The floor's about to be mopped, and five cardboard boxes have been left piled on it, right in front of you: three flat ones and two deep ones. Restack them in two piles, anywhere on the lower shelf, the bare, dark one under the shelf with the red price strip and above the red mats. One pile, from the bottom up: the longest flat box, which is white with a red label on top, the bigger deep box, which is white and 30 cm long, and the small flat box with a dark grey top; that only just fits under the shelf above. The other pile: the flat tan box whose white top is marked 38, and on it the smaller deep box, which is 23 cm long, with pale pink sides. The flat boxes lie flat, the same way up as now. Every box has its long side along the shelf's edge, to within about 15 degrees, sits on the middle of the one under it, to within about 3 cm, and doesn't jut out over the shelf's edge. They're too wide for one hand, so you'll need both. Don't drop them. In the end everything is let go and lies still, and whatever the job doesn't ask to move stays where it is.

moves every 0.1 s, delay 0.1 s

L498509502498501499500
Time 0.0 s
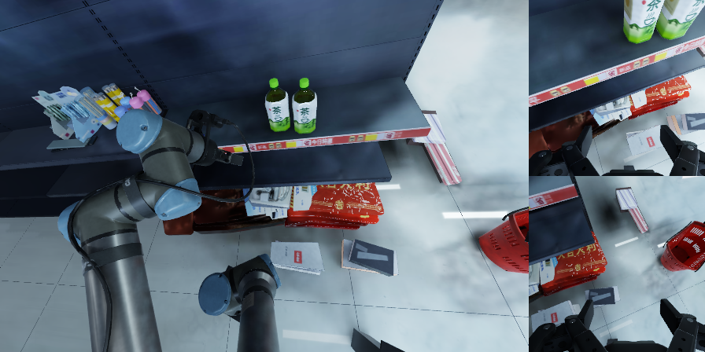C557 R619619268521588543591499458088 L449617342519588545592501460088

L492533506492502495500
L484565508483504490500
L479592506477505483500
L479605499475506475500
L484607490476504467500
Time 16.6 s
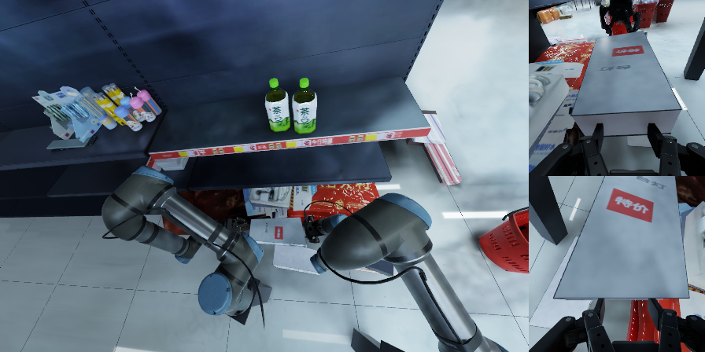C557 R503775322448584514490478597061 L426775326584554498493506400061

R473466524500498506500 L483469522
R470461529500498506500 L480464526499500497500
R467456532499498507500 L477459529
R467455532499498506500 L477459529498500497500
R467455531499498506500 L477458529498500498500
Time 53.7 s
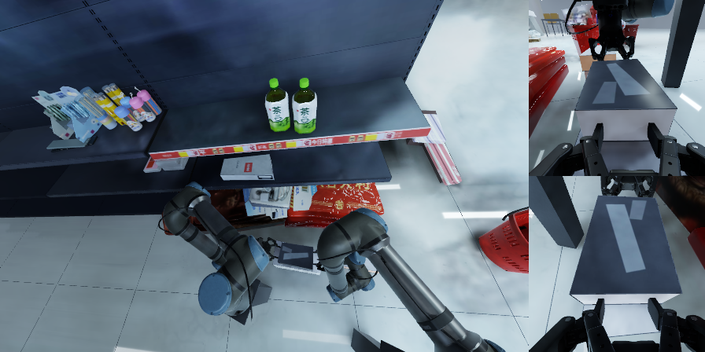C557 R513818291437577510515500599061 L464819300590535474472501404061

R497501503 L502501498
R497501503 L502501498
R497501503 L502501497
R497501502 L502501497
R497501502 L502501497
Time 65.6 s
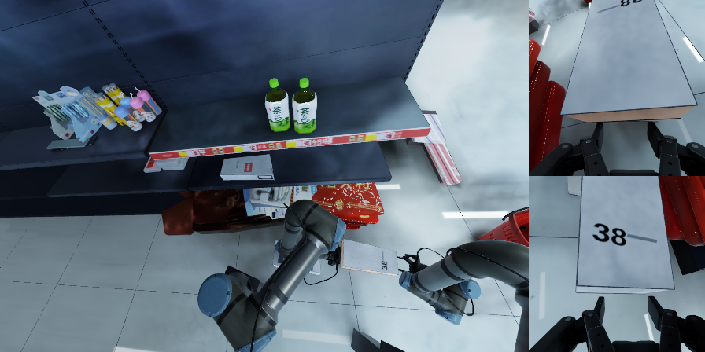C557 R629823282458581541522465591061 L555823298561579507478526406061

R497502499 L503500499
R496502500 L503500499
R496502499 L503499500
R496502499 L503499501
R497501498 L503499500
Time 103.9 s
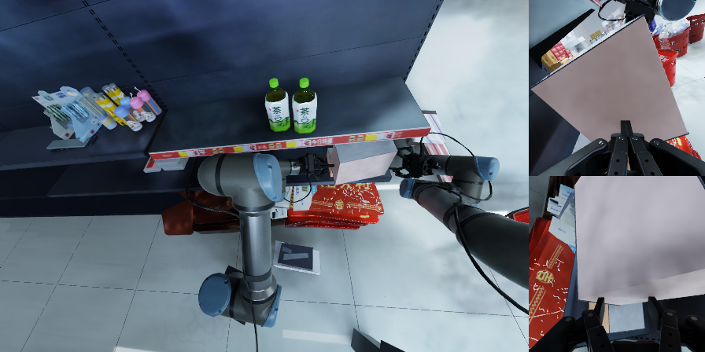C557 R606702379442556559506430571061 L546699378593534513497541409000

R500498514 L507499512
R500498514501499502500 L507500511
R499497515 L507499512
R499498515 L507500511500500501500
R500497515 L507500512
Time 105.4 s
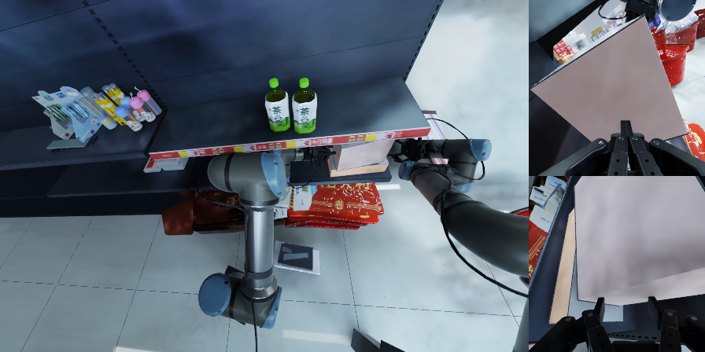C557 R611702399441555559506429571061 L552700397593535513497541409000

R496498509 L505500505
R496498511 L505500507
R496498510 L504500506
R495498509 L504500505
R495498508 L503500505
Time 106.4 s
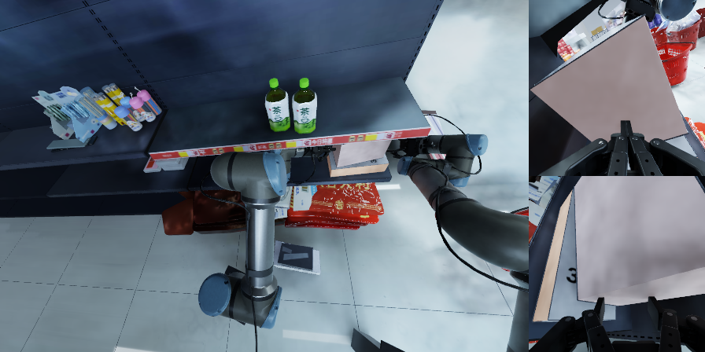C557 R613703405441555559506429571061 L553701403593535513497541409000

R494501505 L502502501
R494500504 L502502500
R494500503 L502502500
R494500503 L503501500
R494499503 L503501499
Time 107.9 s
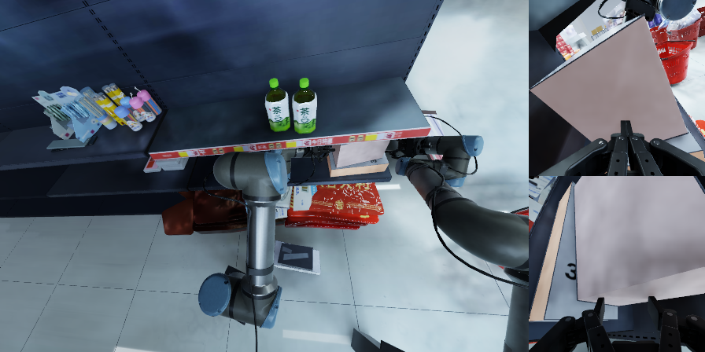C557 R613707406441554560506429570061 L553704404593535513497541409000

R494500501 L503501497
R494499501 L502500497
R494499501 L502500497
R494499501 L503500497
R494499501 L503499497
R494499501 L503499497
R494499501 L503499498
R494499501 L503499498
R498499501 L499499498
R502499500 L495500497
R510493499 L487494498
R519488499 L481488500
R516489495501501500500 L484488496501499501500
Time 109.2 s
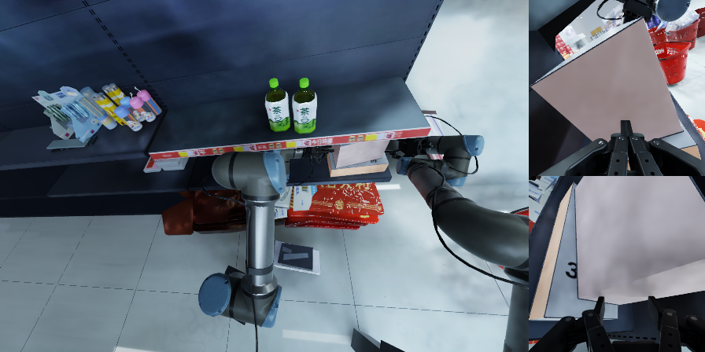C557 R614707406440554559506430571061 L550704404593535513497541409000

R507491492502502500500 L492494489502499501500
R501495489502503501500 L498498486503498501500
R502497490502503501500 L500498485503498501500
R502497490502503501500 L500498485502498501500
R501497489502503501500 L499498485502498501500
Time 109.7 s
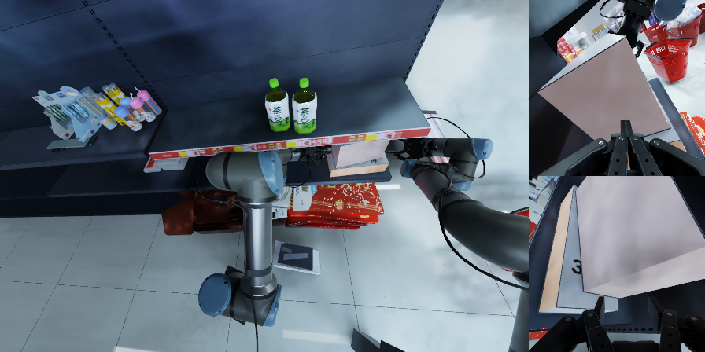C557 R617705403441552562509428569061 L547702399592536516498544410000

R501496489502503501500 L499499485
R501497489502503501500 L499499485502498501500
R501497489502503500500 L500499485502498501500
R501497489501503500500 L499498485503498501500
R502497489501503500500 L500498485
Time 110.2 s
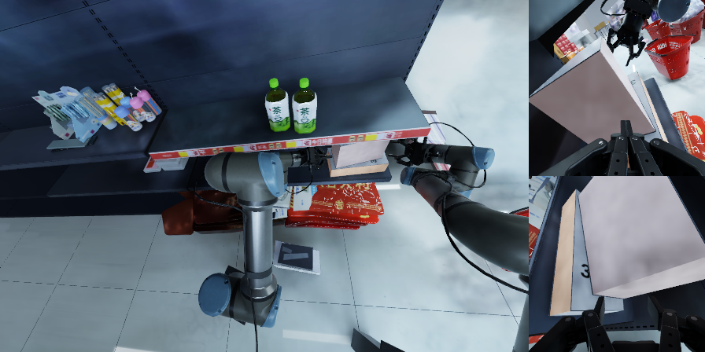C557 R616705397443550566513426567061 L547702392591537520500547411000

R502497490502503501500 L499498485502499500500
R502497489502503501500 L500499485502498500500
R501497489502503501500 L499499485503498501500
R501496489502504501500 L499498485503498501500
R501496489502504501500 L498496485503498501500
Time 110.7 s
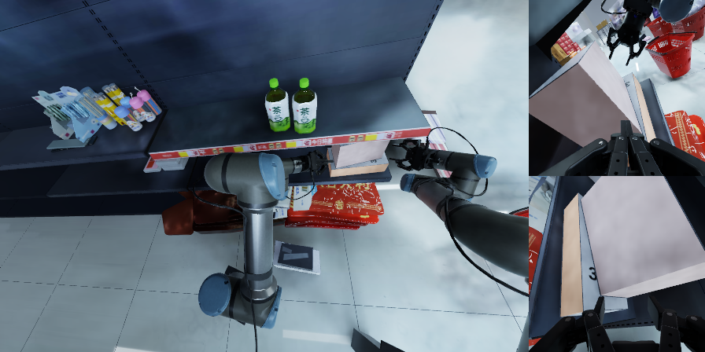C557 R616704392446547569517425564061 L546702385590537523502550413000

R499487482504507502500 L492488481503497501500
R497479476505510503500 L486480476504496501500
R494470468507514504500 L480471471506495502500
R493468466508515505500 L478469468507494502500
R492465461509516505500 L476465465508493503500
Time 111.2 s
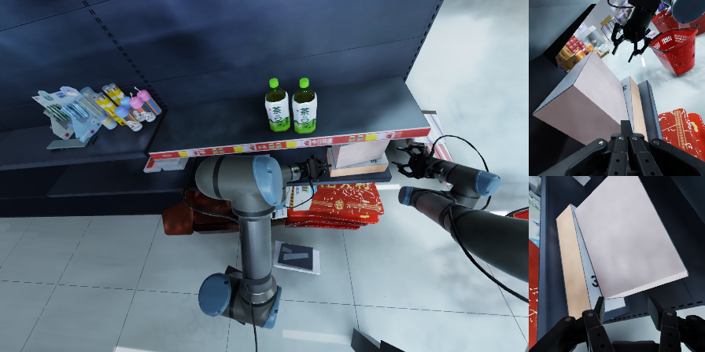C557 R614697382455540580529422555061 L541695375588537531506555417000

R492464460510516505500 L475464463508493502500
R492466462509515505500 L476466465508493502500
R493469466508514505500 L479470469507494502500
R496478477505510503500 L485479479505496502500
R497485485504507502500 L490485486503497501500
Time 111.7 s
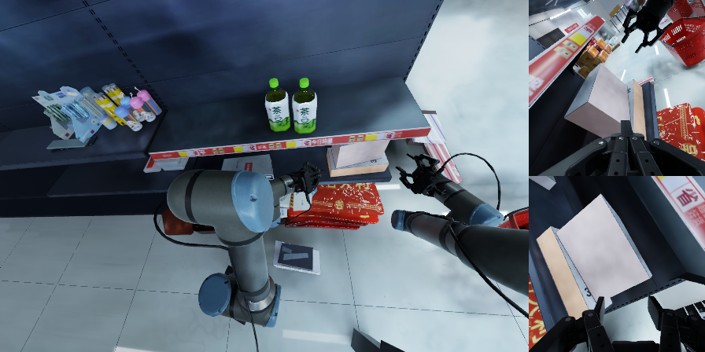C557 R611683365473525593546419535061 L531680359583535544512565425000

R499493494502503500500 L495494495
R500496497 L498497497
R501497500
hold
hold
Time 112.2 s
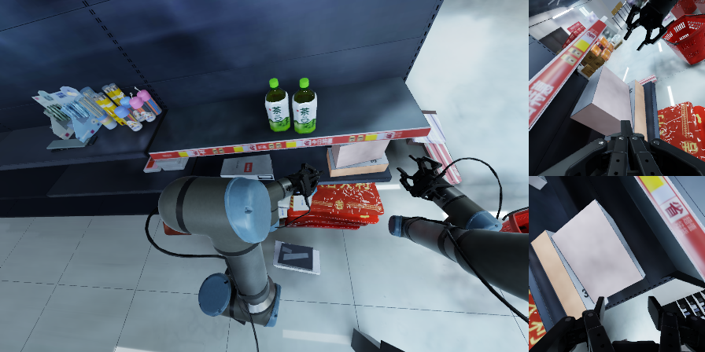C557 R610681362477523595548418532061 L529678357582535546513566426000

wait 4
L498502502
L492508506499500502500
L483517512498499505500
L472528517497498508500
L463536520496497509500
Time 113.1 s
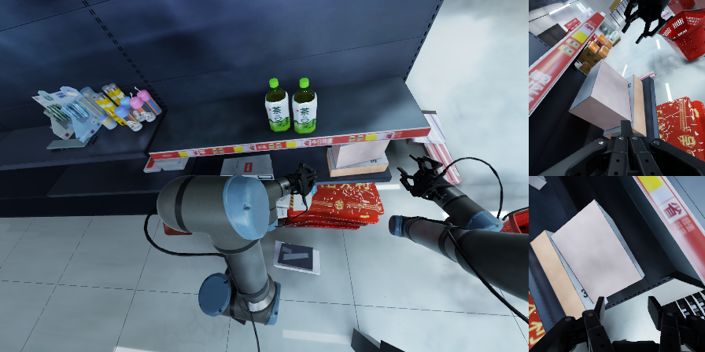C557 R610680362477523595548418531061 L525681359580539546511566425000

L454543521494497510500
L447549519492497511500
L441553515491498511500
L437556510490499510500
L436556503489500509500
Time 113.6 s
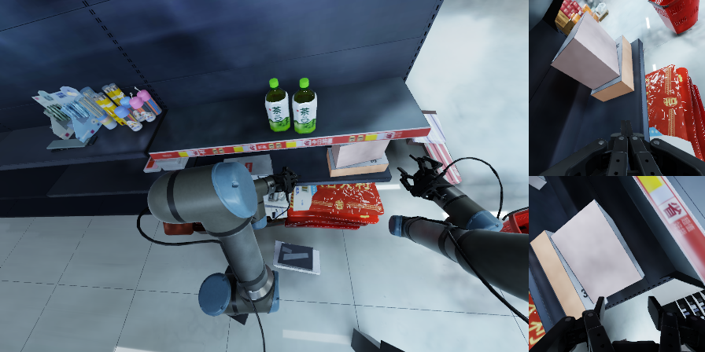C557 R610680362477523595548418531061 L502702368570556544504559419000

L436555495488501507500
L438554487488501505500
L441550480488502502500
L447544474488502500500
L453538469489503498500
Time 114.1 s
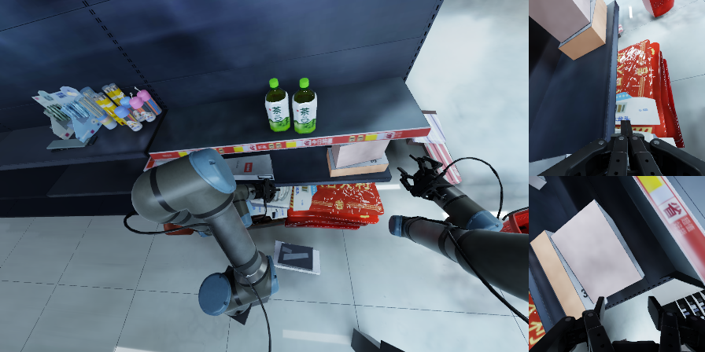C557 R610680362477523595548418531061 L474726363565569531498543410000

L461532467491503495500
L468526466493503493500
L475519467494502492500
L481513469495502492500
L486509473496501492500
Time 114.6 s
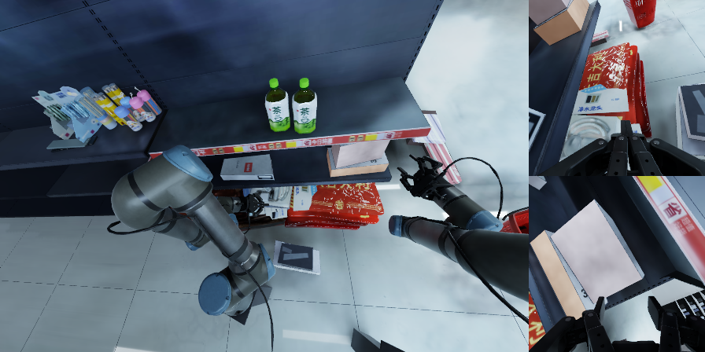C557 R610680362477523595548418531061 L458739349572566519497531405000

L490506477498501492500
L494503481499500493500
L496501486499500494500
L498500492499500496500
L499501497
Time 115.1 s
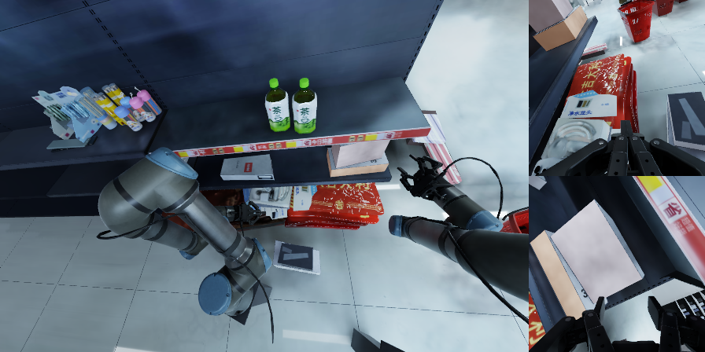C557 R610680362477523595548418531061 L454741340579559517499529404000

hold
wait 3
L497502500
L490506501501500500500
L479513501502499501500
L468521500503499501500
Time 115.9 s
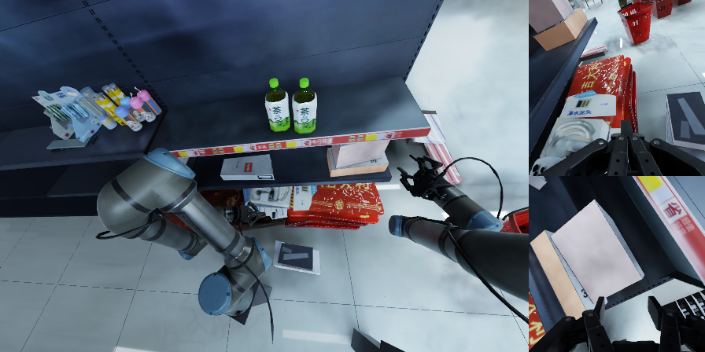C557 R610680362477523595548418531061 L452742339580558517499529404000

L458529498504500501500
L450535494505500501500
L445541489506500501500
L442545482507500500500
L442550476508500500500
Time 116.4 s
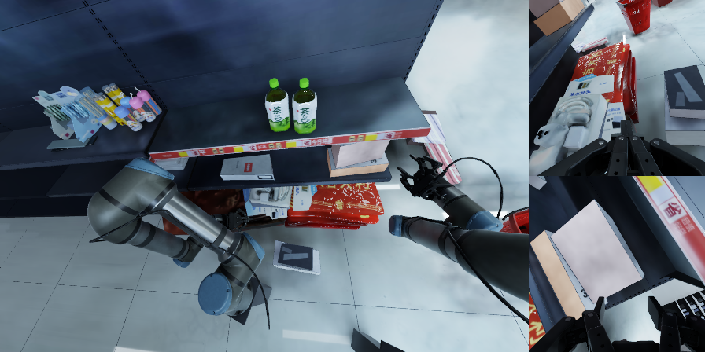C557 R610680362477523595548418531061 L430757337579558522499536407000

L445553469509500499500
L451555463511500499500
L458556458513500498500
L468556454514500498500
L477556453515499498500
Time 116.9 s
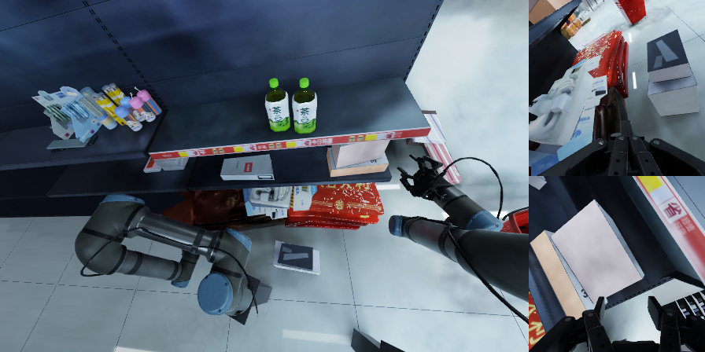C557 R610680362477523595548418531061 L407782321579552531499552414000

L487554454516499499500
L497551458517499499500
L506547463518498500500
L512542469519498500500
L516537475518497501500
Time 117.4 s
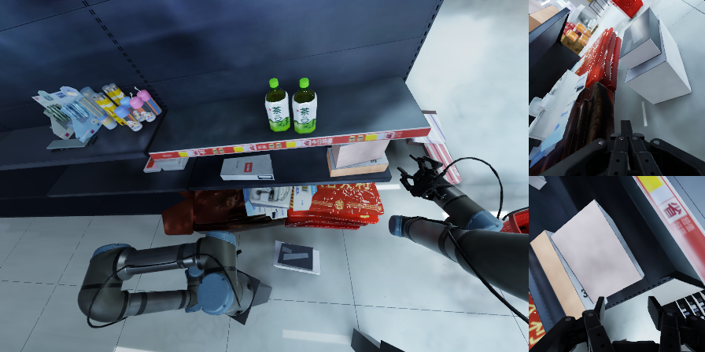C557 R610680362477523595548418531061 L403806302579541545502573431000

L518532482517497501500
L520527488516497502500
L518522493514497502500
L516517496512498502500
L512512499509498501500
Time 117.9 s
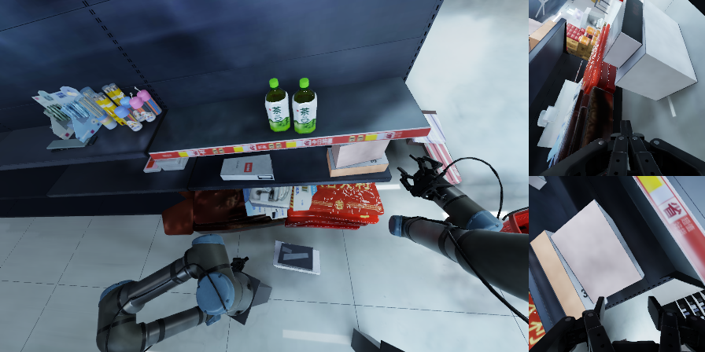C557 R610680362477523595548418531061 L411819295576530558502588452000

L508507500505499501500
L504503501
hold
hold
hold
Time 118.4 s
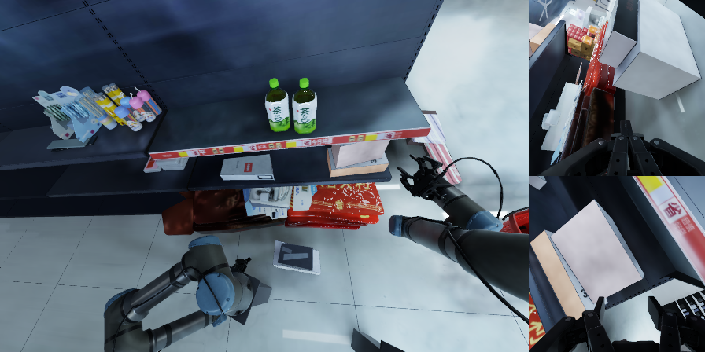C557 R610680362477523595548418531061 L413822295575527560502590457000

hold
R497506501499499501500
R487522504498497501500
R472547507496494501500
R456572507494491501500
R443593503492488501500
R432611496490486501500
R423624485489484501500
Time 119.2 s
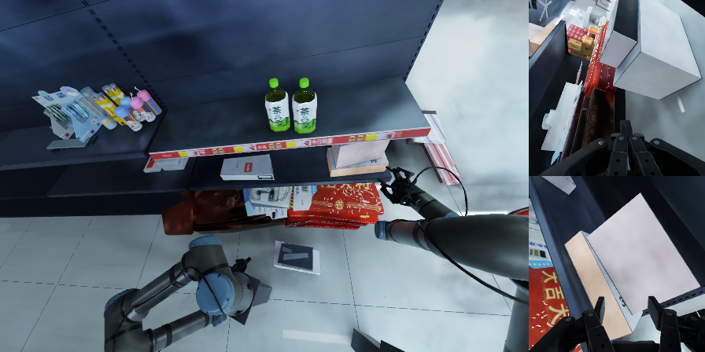C557 R594708364465530589545422544061 L414822295575527560502590457000

R418633470488483501500
R447587476492489501500
R448588465492489500500
R442598450491487500500
R448587454492488500500
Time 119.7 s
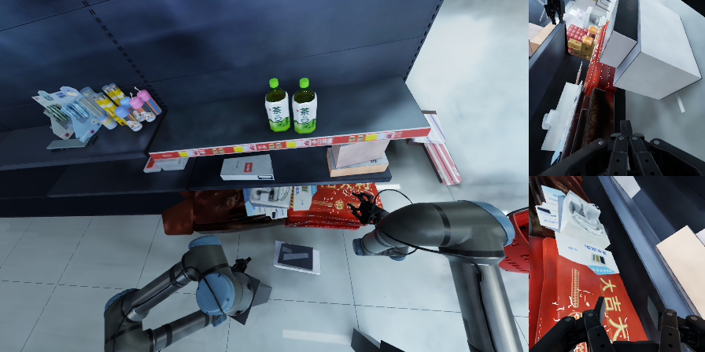C557 R565756353447542574534431563061 L414822295575527560502590457000

R454581447492489501500
R453586432491488501500
R460575439492489500500
R468565438493490500500
R470565430493489500500
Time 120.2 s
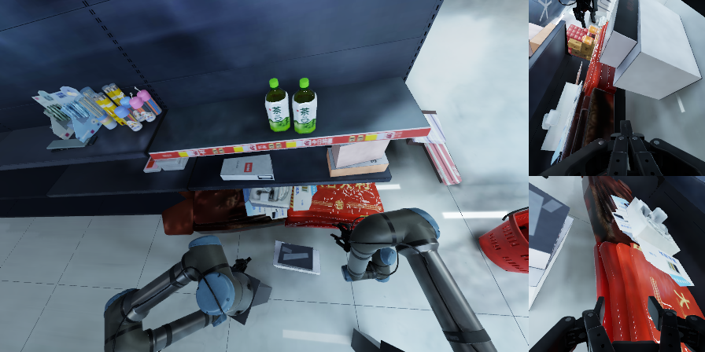C557 R543794326435550557522440577061 L414822295575527560502590457000

R465580408491487500500
R476561420492489500500
R485544437494492500500
R492526460496495500500
R496512482
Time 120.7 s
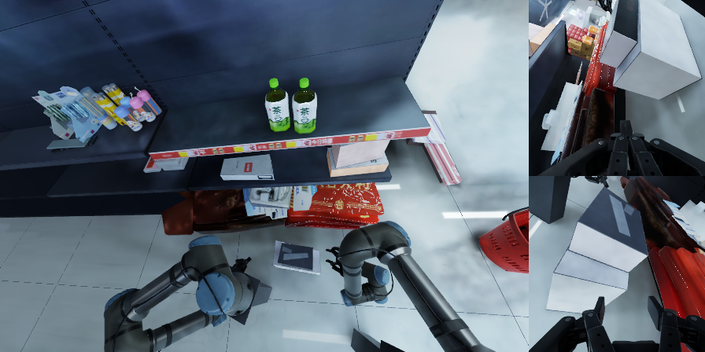C557 R532821294427555540509449586061 L414822295575527560502590457000

R499503495
hold
R500501498
R500501498
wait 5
R500504500 L500500500500500500540
R499508500 L500500500500500500540
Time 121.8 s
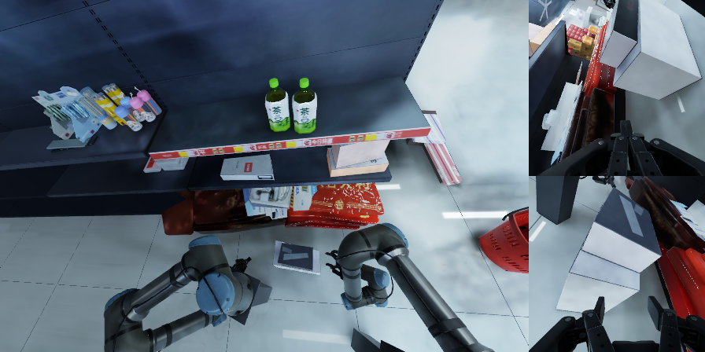C557 R532823291427556539508450586061 L414822295575527560502590457000

R499511501 L500500500500500500540
R499512501 L500500500500500500540
R500514501 L500500500500500500536
R499515501 L500500500500500500524
R499515501 L500500500500500500512
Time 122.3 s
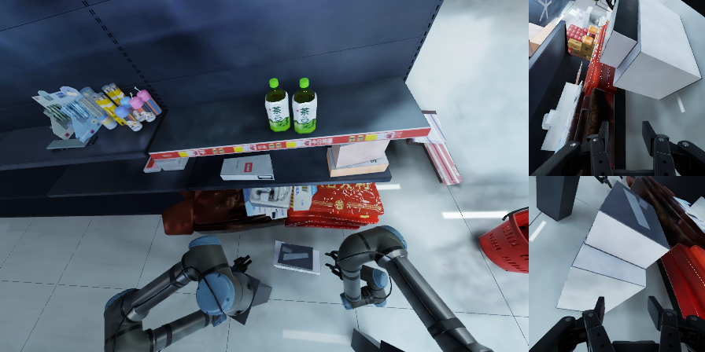C557 R531828291426556539508450586061 L414822295575527560502590457054

R499515501
R499516501
R499516501
R499516502
R499515501 L500501500
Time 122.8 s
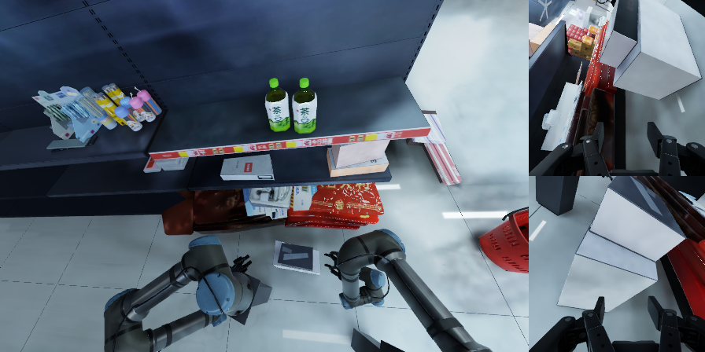C557 R531835292426556539508450586061 L414822295575527560502590457060

R499516501 L499503500
R499516501 L499505499
R498516502 L499506499
R498515501 L499506500
R498515501 L499506500
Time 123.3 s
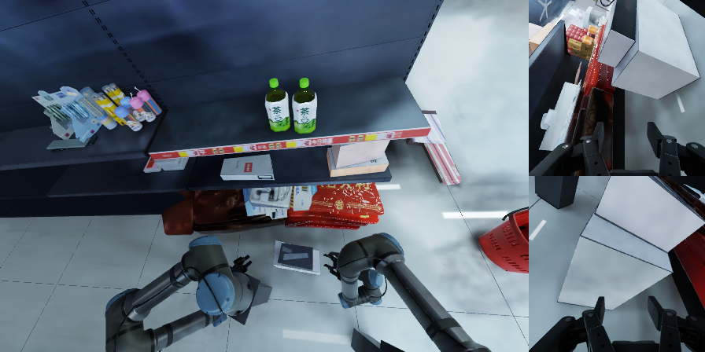C557 R530842292426556539508450586061 L413824295575527560502590457060

R498515501 L499506500
R497516501 L499507500
R497516501 L499507500
R498516501 L499507500
R497515501 L499508500
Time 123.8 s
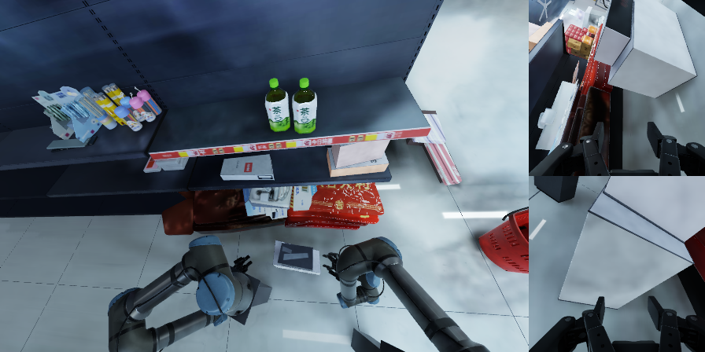C557 R529849292426556539508450586061 L413826295575527560502590457060

R496515501 L499509500
R496515501 L499509500
R495515502 L499510500
R495514502 L499511500
R493512501 L500513500
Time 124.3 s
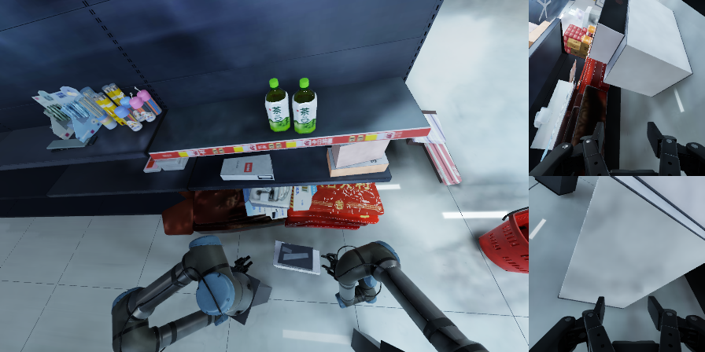C557 R527855292426556539508450586061 L413831295575527560502590457060

R492510501 L500514500
R489506502500499500500 L500513500
R488503504500498500500 L499511499
R487501505500497500500 L499508500
R485500507 L499507500
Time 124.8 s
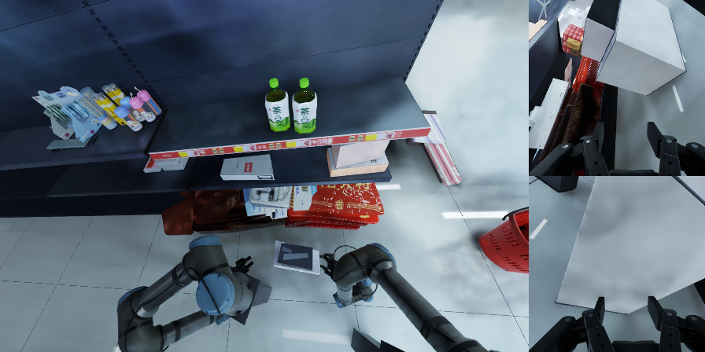C557 R523859293426556538506450586061 L413836295575527560502590457060

R484498508500497500500 L500507500
R484498509 L500507500
R485498509501497500500 L500507500
R484498508501497500500 L500506500
R484498508501496500500 L500506500
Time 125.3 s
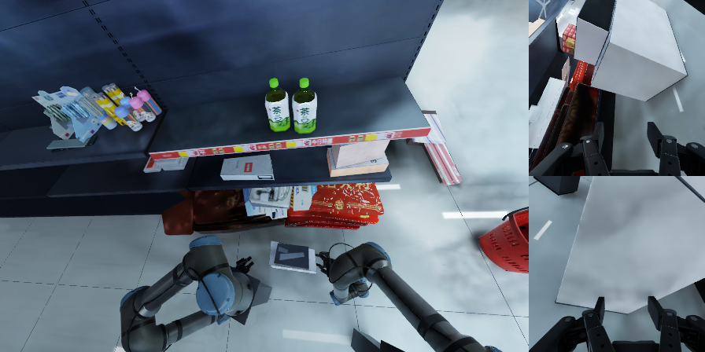C557 R517859295425556535503450587061 L413839295575527560502590457060

R483498508500497500500 L501506500
R484498508500497500500 L500506499
R484498508500497500500 L501505499
R484498508500497501500 L500505499
R483498507501497501500 L501505500
